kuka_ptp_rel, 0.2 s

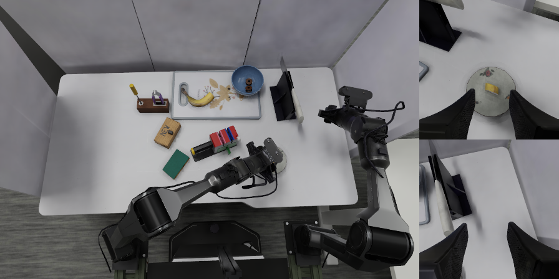R joints -10 84 -68 -2 44 2, 380 -385 236, 56 -12 -82, -21 -98 0, 45. L joints -61 119 -87 -1 19 2, 257 -186 134, 32 -60 -73, -89 -46 -1, 40. Camera 59 30 998, 30 -1 -95, -2 -100 0

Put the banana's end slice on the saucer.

R: GRIP(45.6)
L: PTP_REL {A1 -0.05, A2 -4.81, A3 0.26, A4 0.21, A5 4.55, A6 -0.27}
